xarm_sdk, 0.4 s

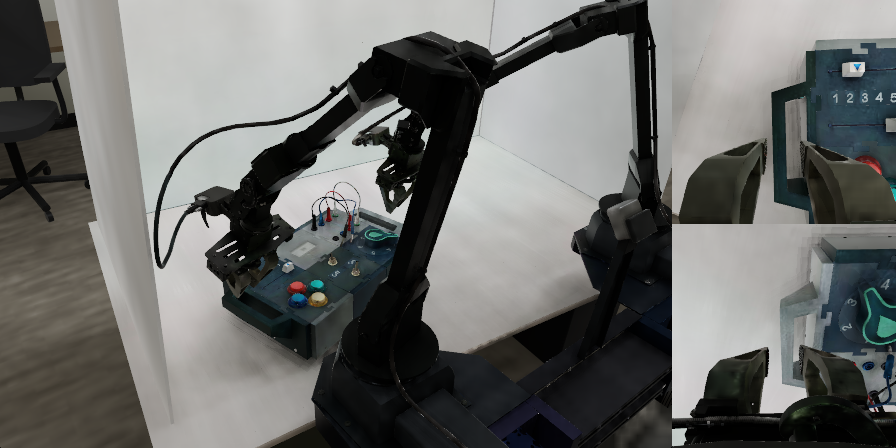R 346 -18 129, 23 5 -97, -26 97 -1, 27. L 277 357 133, 27 8 -96, 25 -97 -1, 27. Camera -363 627 672, 69 -49 -53, -58 -82 0
right.set_servo_cartesian([345.6, -18.4, 128.6, -179.4, 13.4, -164.8])
right.set_gripper_position(342)
left.set_servo_cartesian([277.3, 356.5, 133.5, -179.4, -16.3, 14.4])
left.set_gripper_position(333)

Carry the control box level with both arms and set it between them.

right.set_servo_cartesian([348.9, -8.8, 131.1, -180.0, 15.1, -164.4])
right.set_gripper_position(327)
left.set_servo_cartesian([279.0, 361.1, 125.8, -179.8, -16.3, 15.4])
left.set_gripper_position(325)
